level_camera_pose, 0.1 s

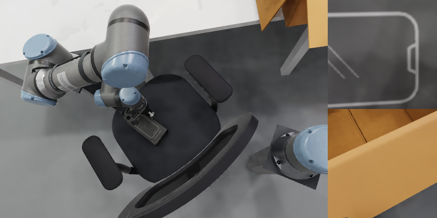R 479 420 375, 20 89 40, 91 -2 -42, 88. L -324 1104 311, -4 100 2, -80 -4 60, 52. Camera 833, -20 94 28, 98 21 0
R620605344520589540591498458088 L419776328496600502420496560052

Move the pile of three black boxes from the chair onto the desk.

L414776324496600502413495550053
